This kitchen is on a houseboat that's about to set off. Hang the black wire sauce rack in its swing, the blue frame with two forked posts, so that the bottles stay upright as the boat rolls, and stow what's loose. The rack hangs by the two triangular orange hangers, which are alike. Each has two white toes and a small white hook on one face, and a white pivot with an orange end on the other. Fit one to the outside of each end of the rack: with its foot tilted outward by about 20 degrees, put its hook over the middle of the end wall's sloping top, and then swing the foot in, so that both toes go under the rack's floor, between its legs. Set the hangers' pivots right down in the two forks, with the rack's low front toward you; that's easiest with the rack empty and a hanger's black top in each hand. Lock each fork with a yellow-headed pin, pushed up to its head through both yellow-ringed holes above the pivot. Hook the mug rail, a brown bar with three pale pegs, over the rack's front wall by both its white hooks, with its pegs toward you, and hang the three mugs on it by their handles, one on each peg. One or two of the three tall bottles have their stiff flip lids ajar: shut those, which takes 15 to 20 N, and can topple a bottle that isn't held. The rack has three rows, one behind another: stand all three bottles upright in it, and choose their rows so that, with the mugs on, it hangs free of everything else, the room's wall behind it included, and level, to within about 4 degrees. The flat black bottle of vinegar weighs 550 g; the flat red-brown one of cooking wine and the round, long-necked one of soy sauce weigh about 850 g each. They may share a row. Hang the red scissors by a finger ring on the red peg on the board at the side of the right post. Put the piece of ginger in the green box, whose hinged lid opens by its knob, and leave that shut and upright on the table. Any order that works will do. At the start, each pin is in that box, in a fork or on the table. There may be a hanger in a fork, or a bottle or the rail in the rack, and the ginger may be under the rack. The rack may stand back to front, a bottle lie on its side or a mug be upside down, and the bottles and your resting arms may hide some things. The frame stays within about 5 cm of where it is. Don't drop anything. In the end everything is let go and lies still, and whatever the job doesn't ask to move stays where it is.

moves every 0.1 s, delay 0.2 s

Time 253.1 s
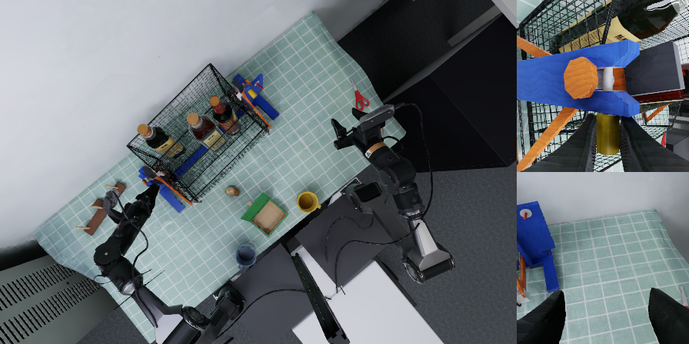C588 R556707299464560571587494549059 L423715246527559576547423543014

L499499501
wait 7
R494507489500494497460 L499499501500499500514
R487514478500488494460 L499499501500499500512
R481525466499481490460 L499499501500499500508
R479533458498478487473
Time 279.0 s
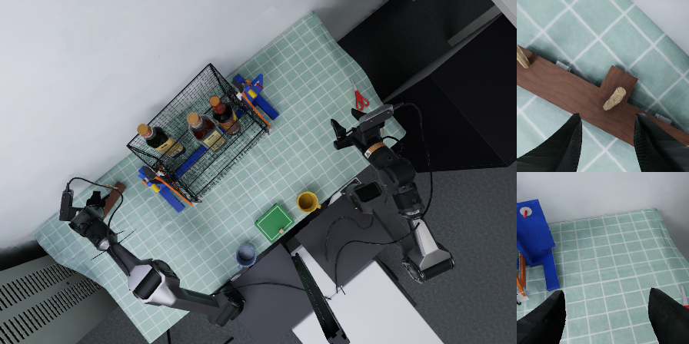C588 R556707299464561571586493550059 L360756230462592507513498599034

L490518503
L492508502
L493501503
L493497502501500503500
L494495502501500503500
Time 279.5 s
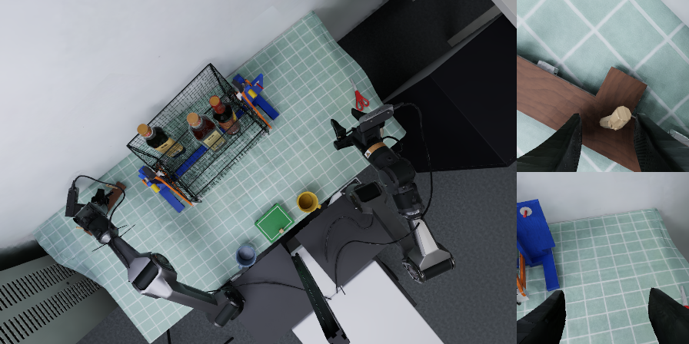C588 R556707299464561571586493550059 L359765231465593505513500599034

L494495502502500503465
L495496502502500502465
L495496503502500502480
L497498502501500501492
L498499501501500501492
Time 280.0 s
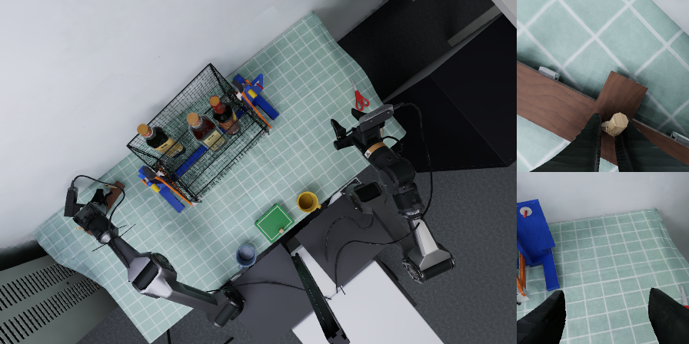C588 R556707299464561571586493550059 L358764231463593505514500599008

L499501501501500500493
hold
hold
hold
hold
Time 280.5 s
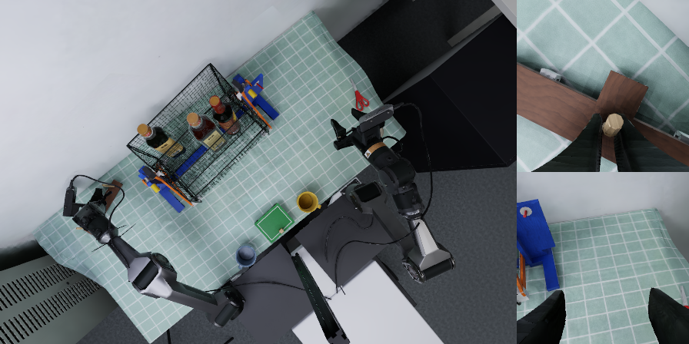C588 R556707299464561571586493550059 L357763231462592506514499599007

L502493497
L504485494
L506478492
L508472490
L506475493
L504482495
L503490497
L503492497
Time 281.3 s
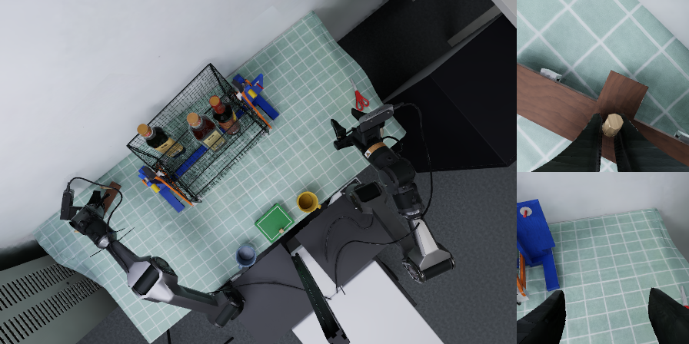C588 R556707299464561571586493550059 L358758229462592506513499599007

L502492497
L502492497
L502493498
L501494499
L500497499
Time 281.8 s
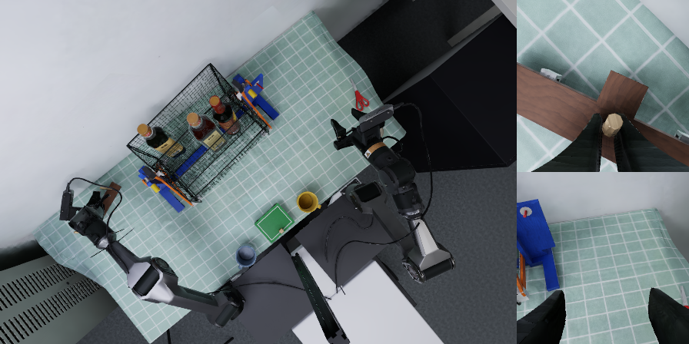C588 R556707299464561571586493550059 L359757229462592506513499599007

hold
hold
hold
L503501497500503500493
L506501494499507500493
L513501486499514501493
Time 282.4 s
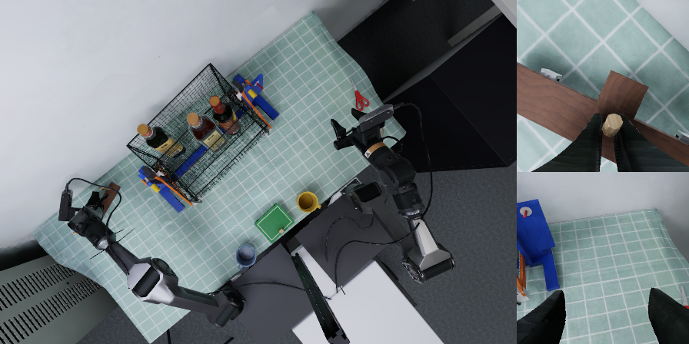C588 R556707299464561571586493550059 L359756228462592506514499599007

L517501482500520503493
L523501475500527503493
L526501472500531504493
L529501469499534504493
L530500468499535505493
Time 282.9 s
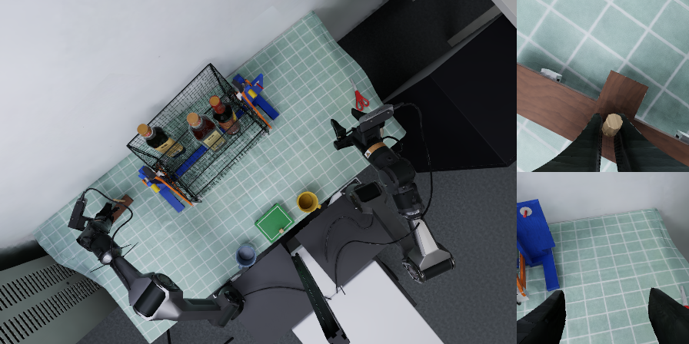C588 R556707299464561571586493550059 L368757219466593512537502593007

L529500468499534505493
L528501469500533504493
L528501469499532504493
L529501469499532504493
L531502467499534504493
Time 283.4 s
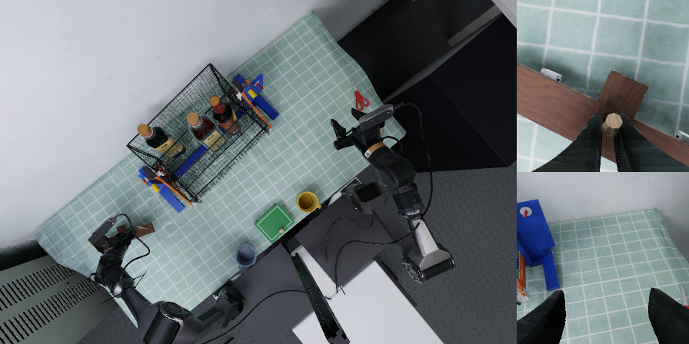C588 R556707299464561571586493550059 L383758201475593527578504562007

L532503465498535503493
L537504463498537502493
L541504461498539501493
L535511469499533500493
L527517478499526500493
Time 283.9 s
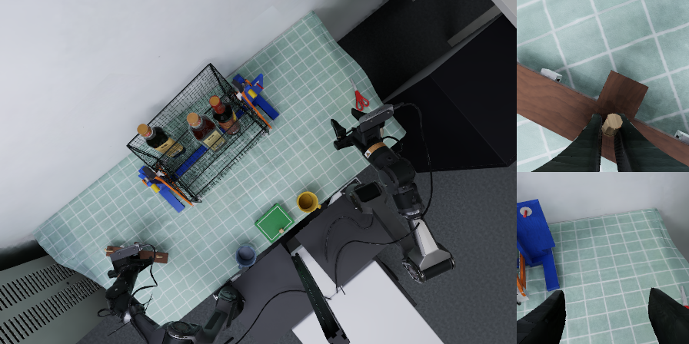C588 R556707299464561571586493550059 L395758184486593534598509518007

L516521490500514500493
L508521497501506499493
L503518500
L500515500
L500511500
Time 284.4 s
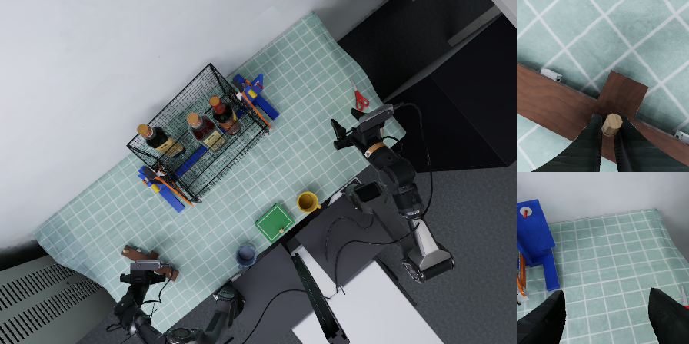C588 R556707299464561571586493550059 L402763179493593537599510495007

L501508500
L501507500
L501507500
L502507500
L502506500
L502506500
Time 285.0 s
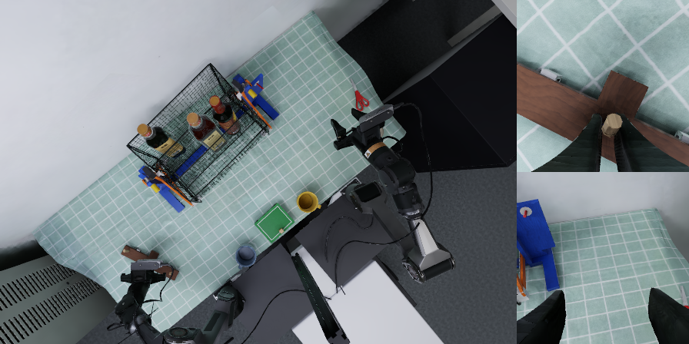C588 R556707299464561571586493550059 L401764179492593537599510495007

L502506500
L502506500499500498523
L502506500499500498523
L502505501499500498517
L501502501
L501498500
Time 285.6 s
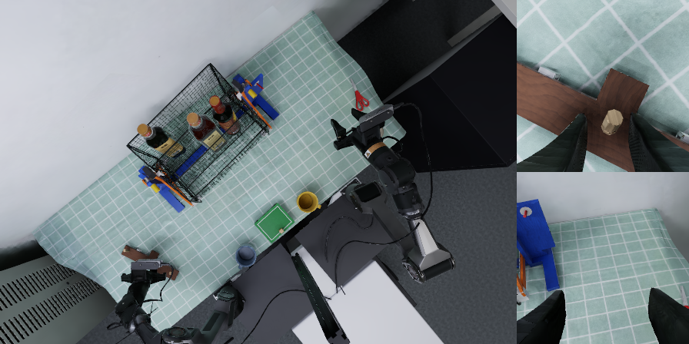C588 R556707299464561571586493550059 L401766178493593536600509496029

L501495499
L502484495500501500500
L502472492
L504458492498504502522
L505450494495506503522
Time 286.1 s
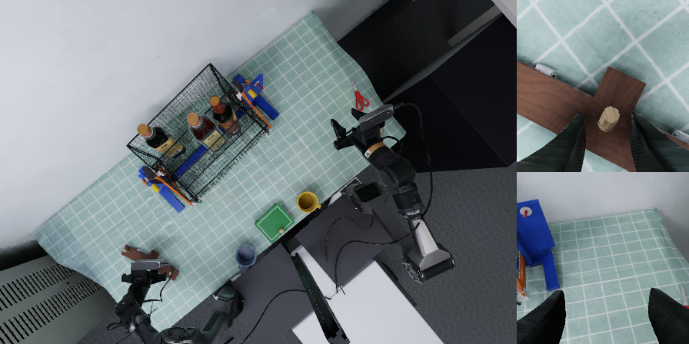C588 R556707299464561571586493550059 L402763177494593536600507496029

L507444503486511506511
L509440512478515508500
L508460517471515508500
L506482517468513506500
L504517516465513503500
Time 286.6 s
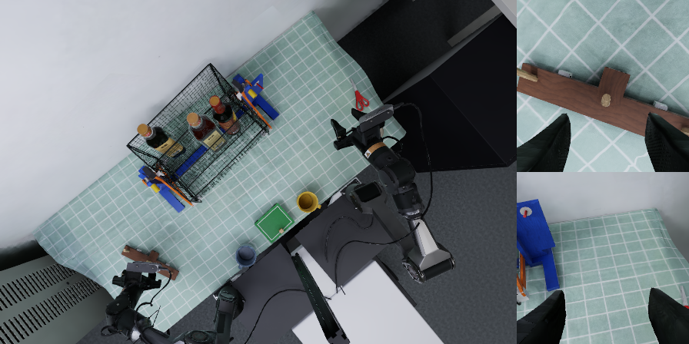C588 R556707299464561571586493550059 L404746180492597522597512481050

L503541516462513501500
L502542513469511501500
L500532510476509503500
L497513505487506504500
L497502503494503503500
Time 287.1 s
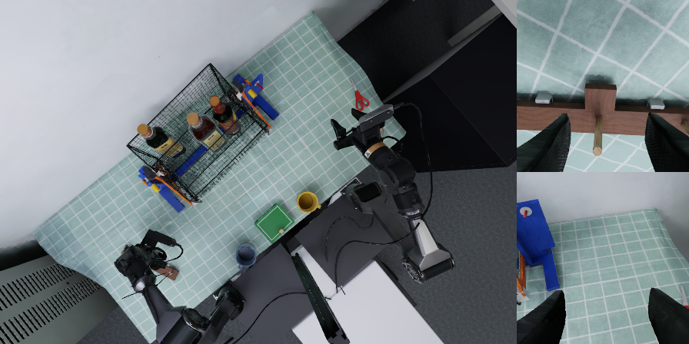C588 R556707299464561571586493550059 L407756190491597478591499458050

L496496501498501502500
L497495500
L498495500
L498495500
L498496500
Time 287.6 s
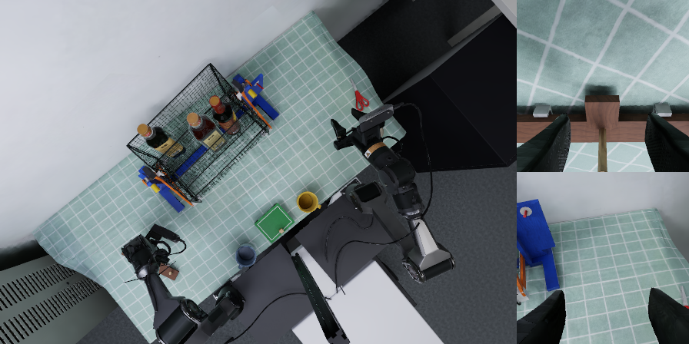C588 R556707299464561571586493550059 L407758191489595471589497455050

L499497500
L499498500
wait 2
L498505498
L496511496
L494521493
L493531490
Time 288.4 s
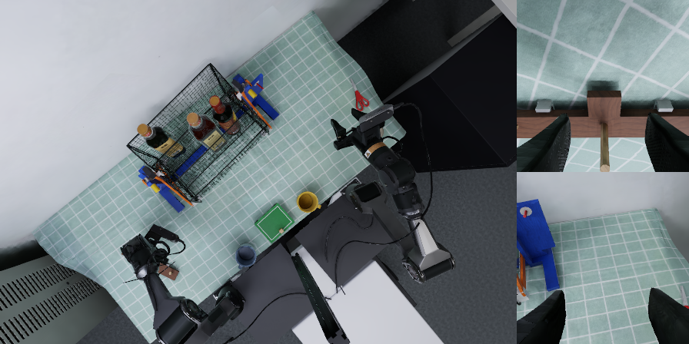C588 R556707299464561571586493550059 L406758191488595470589497455050

L495530489
L496525491
L498516494
L499510495
L500507496
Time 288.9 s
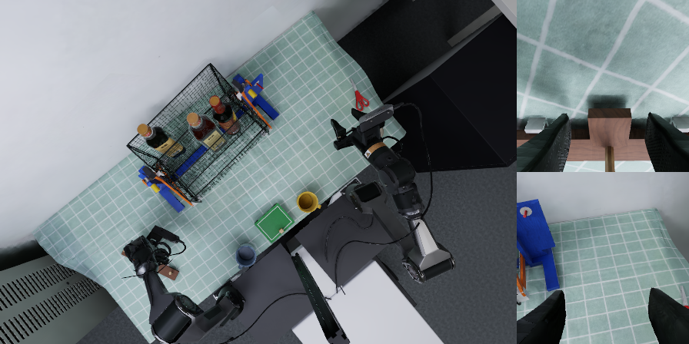C588 R556707299464561571586493550059 L404766188487595471589498454050

L500506496
L500505496500499499460
L501505496500499499460
L501504497499499499463
L501504498500500499471
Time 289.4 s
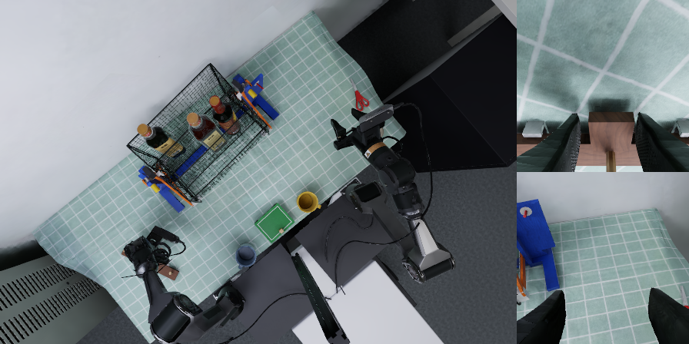C588 R556707299464561571586493550059 L404767188487595471589498455033

L501504498500500499471
L501503498499500499471
L502503497
L502503498
L502501498
L502499498
L501485498
L501471498
L501464499
L500459502
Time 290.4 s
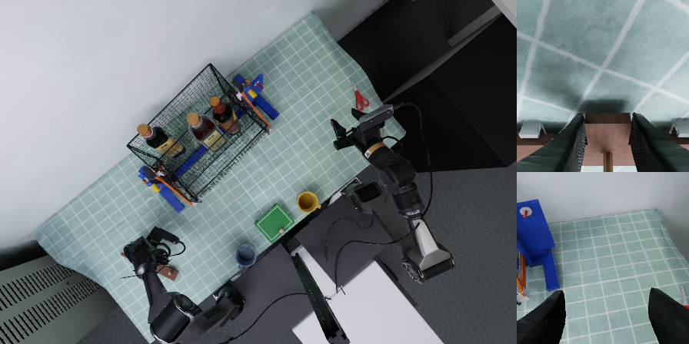C588 R556707299464561571586493550059 L404766187488595470589497455029

L499470504
L499480504
L499487504
L499488505
L499488505502500502490
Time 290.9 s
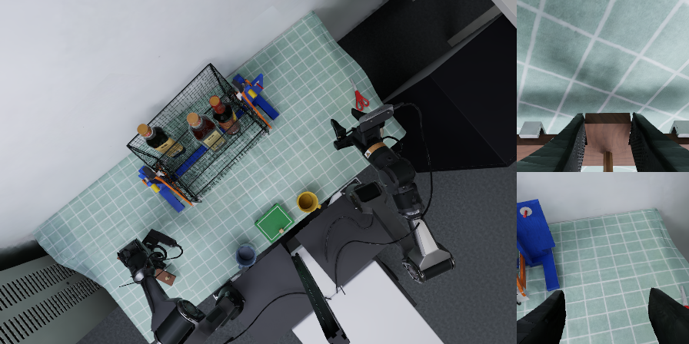C588 R556707299464561571586493550059 L404759186489594468589495455029

L499488505502500502490
L499490504
L500494503
L500497502
hold
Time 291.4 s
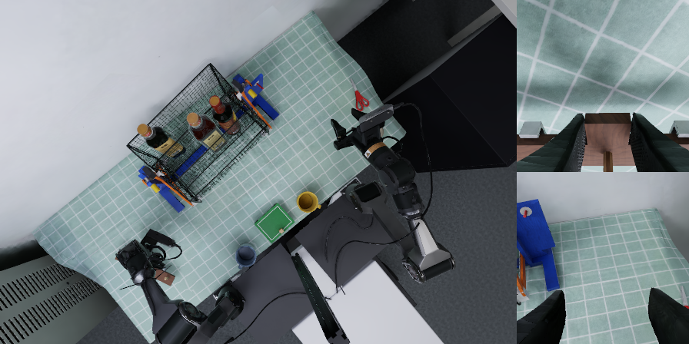C588 R556707299464561571586493550059 L404756187488594469589497455029

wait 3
L506497507501499503490
L511493513501498507490
L525485526504495514490
L537480534506493520490
L547476539511491524490
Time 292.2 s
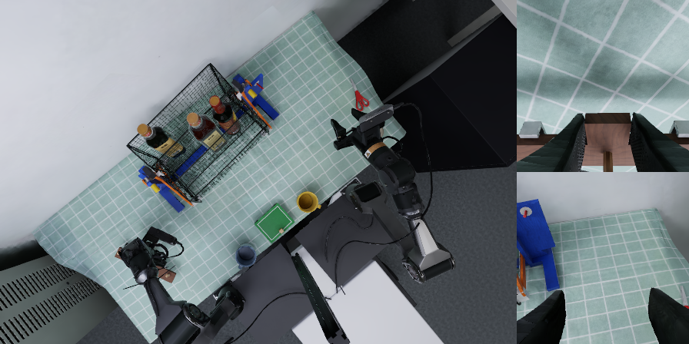C588 R556707299464561571586493550059 L406753190484594471590502456029

L551474539516490526490
L555474534523490524490
L557473531528490523490
L556474528533490518490
L554474527537491514490
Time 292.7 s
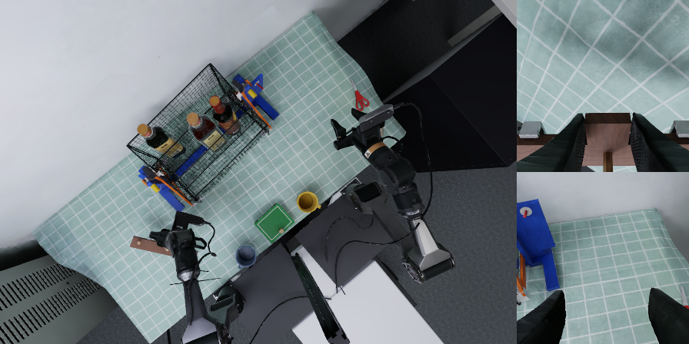C588 R556707299464561571586493550059 L429743206456589488587538469029

L545473534538489509490
L537472543539487506490
L530471554538484503490
L528469563538483501490
L530470566538484498490
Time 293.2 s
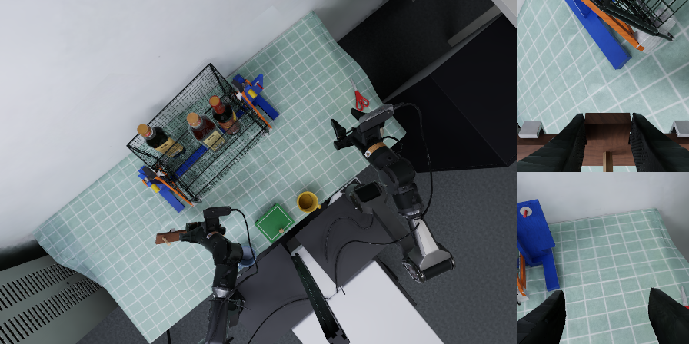C588 R556707299464561571586493550059 L451733219442578523581558507029

L533472565538485496490
L538473562538487494490
L542474560538488492490
L546475555537489489490
L548476551537491488490
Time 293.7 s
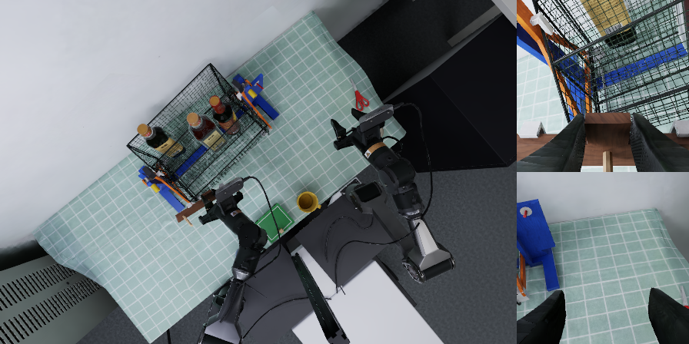C588 R556707299464561571586493550059 L467721246438561550577534554029

L539482538529493490490
L530487528522495492490
L515493516512497496490
L506497508506499499490
L501500504
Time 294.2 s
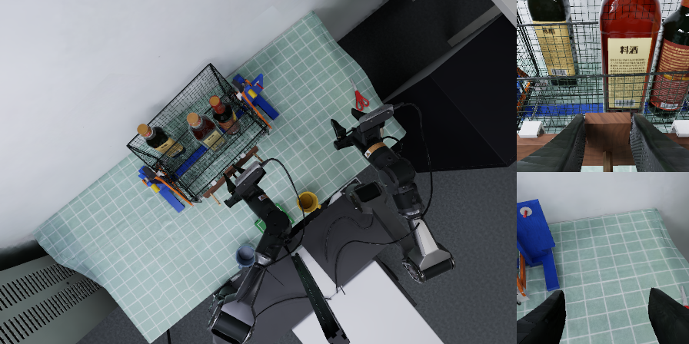C588 R556707299464561571586493550059 L483715261441549564574500568029

L500501504
L500501503
L500501503
L500501503
L500502502
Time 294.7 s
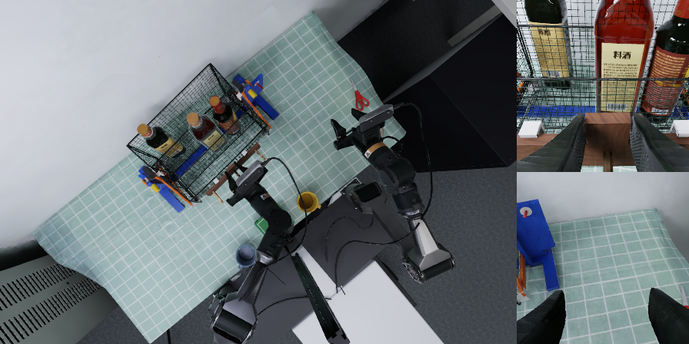C588 R556707299464561571586493550059 L483714261441548565573498568029

L501502501
hold
hold
hold
L499507501
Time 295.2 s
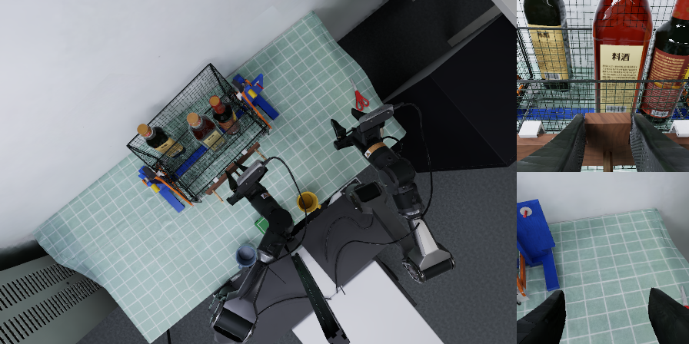C588 R556707299464561571586493550059 L483714262440547565573499568029

L498513501
L496522503499500500490
L495528504
L493524506
L489517508499500500490
L488509509
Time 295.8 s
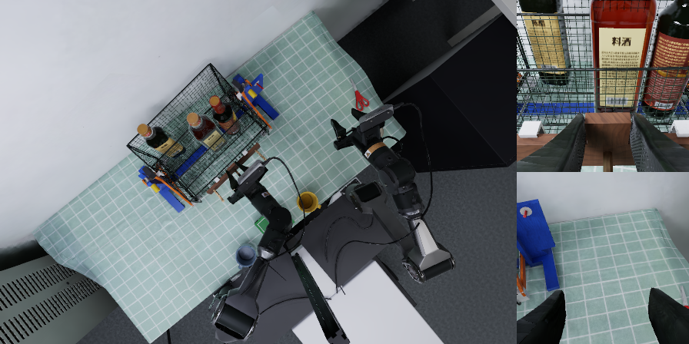C588 R556707299464561571586493550059 L483721262441547565574500568029

L488506509
L490505507
L493504505
L496506503
L497508501
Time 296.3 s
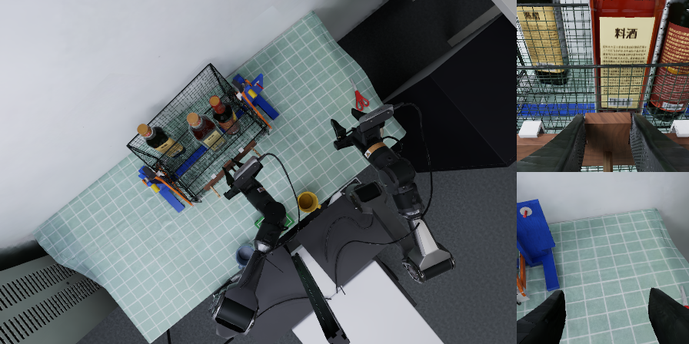C588 R556707299464561571586493550059 L479726265441548565574501567029

L498511500
L498513500
L499514499
L500515499
L500513499
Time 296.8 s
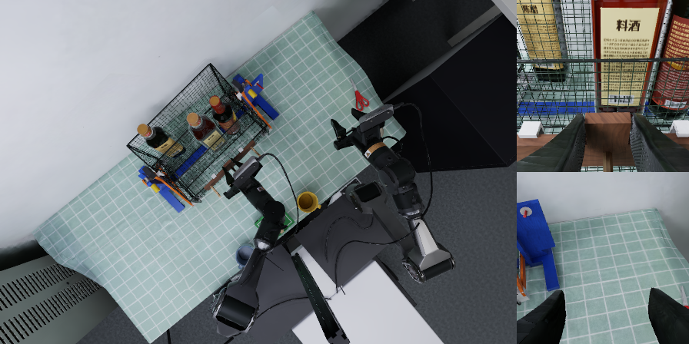C588 R556707299464561571586493550059 L479728265440547565574500568029

L500511499
L500507499
L499505499
L498505499
L498505499
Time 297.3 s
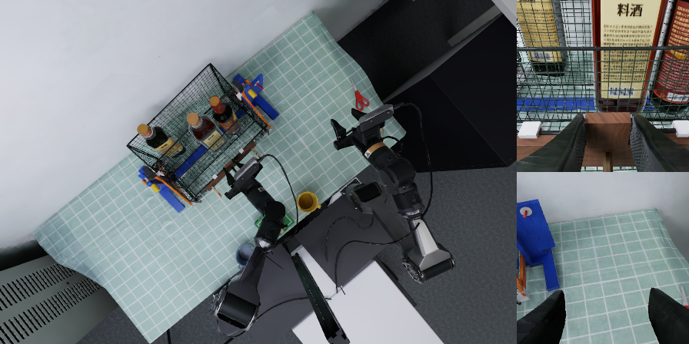C588 R556707299464561571586493550059 L479731265440547565574500568029

L498505499
L498505499
L499504499
L499504499
L499504499
L500504499
L500504499
L500503499
L500503499
L500503500
L500503500
L500503500
L500503499
L500502500
L500502500
L500502500
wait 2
L500502500500500500519
L500502500500500500519
L500502500500500500516
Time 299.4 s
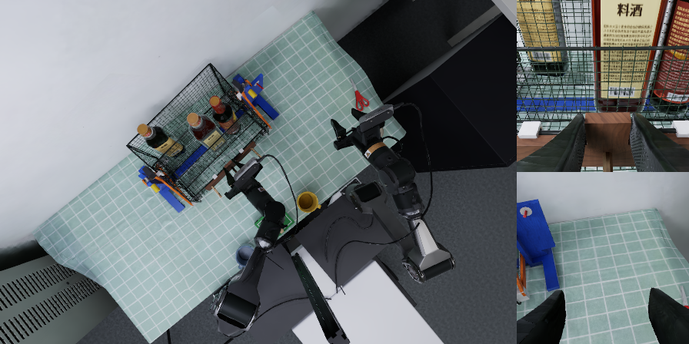C588 R556707299464561571586493550059 L479732265440547565574500568030

L499491501
L502489499
L504487497
L512481489
L518474482502501500500
L525471476501505500482
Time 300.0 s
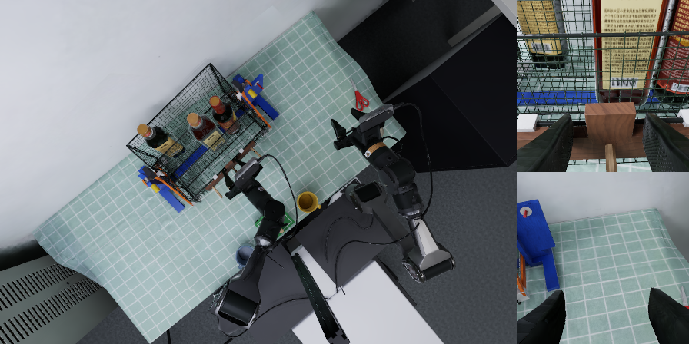C588 R556707299464561571586493550059 L480734264441549564574501568047

L527472474500509501482
L531484474496519505491
L534494476492528508500
L538503479489537510500
L542506481489542511500
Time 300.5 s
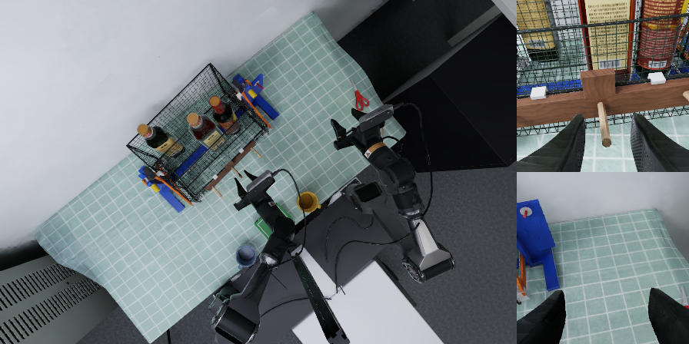C588 R556707299464561571586493550059 L490730254449551569582506557030

L544507482488544511500
L545508481488545511500
L544508481488545511500
L544508480489543510500
L540507481490539508500
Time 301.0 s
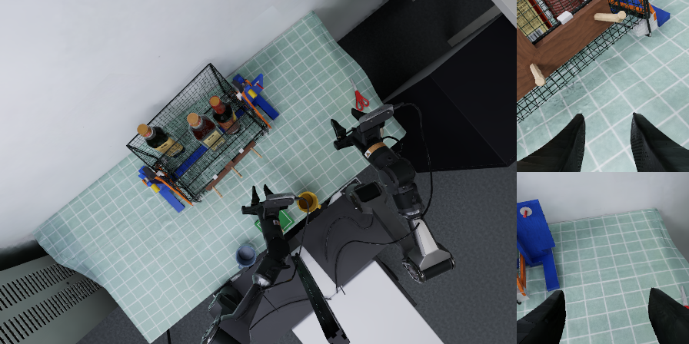C588 R556707299464561571586493550059 L503736245483562576597526500030

L536504483491536507500
L531502485493532506500
L528500487494529505500
L526498489495526504500
L525497491495524504500
